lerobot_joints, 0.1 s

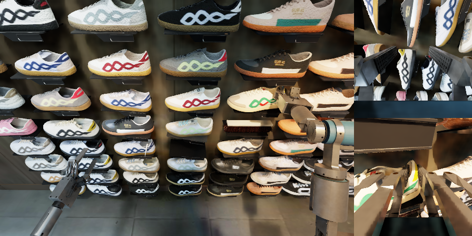R joints 126 -80 -86 -104 -7 66 10, 682 -456 416, 93 -29 -24, -30 -96 1, 19. L joints -65 -48 127 -99 112 48 -60, 514 393 177, 99 -12 -2, -4 -15 -99, 77. Torso joints 28. Base. Camera 51 -1 810, 75 0 -66, 0 -100 0
{"right_j1.pos": 126.4, "right_j2.pos": -80.1, "right_j3.pos": -85.6, "right_j4.pos": -103.6, "right_j5.pos": -6.9, "right_j6.pos": 65.7, "right_j7.pos": 9.6, "right_grip.pos": 20, "left_j1.pos": -65.1, "left_j2.pos": -48.1, "left_j3.pos": 127.2, "left_j4.pos": -99.0, "left_j5.pos": 112.2, "left_j6.pos": 48.1, "left_j7.pos": -59.8, "left_grip.pos": 82, "t1.pos": 27.7, "forward.pos": 0.0, "left.pos": 0.0, "turn_left.pos": 0.0}

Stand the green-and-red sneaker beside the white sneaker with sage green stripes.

{"right_j1.pos": 123.6, "right_j2.pos": -80.3, "right_j3.pos": -84.4, "right_j4.pos": -109.3, "right_j5.pos": -6.4, "right_j6.pos": 68.8, "right_j7.pos": 10.0, "right_grip.pos": 0, "left_j1.pos": -65.1, "left_j2.pos": -48.1, "left_j3.pos": 127.2, "left_j4.pos": -99.0, "left_j5.pos": 112.2, "left_j6.pos": 48.1, "left_j7.pos": -59.8, "left_grip.pos": 84, "t1.pos": 27.7, "forward.pos": 0.0, "left.pos": 0.0, "turn_left.pos": 0.0}
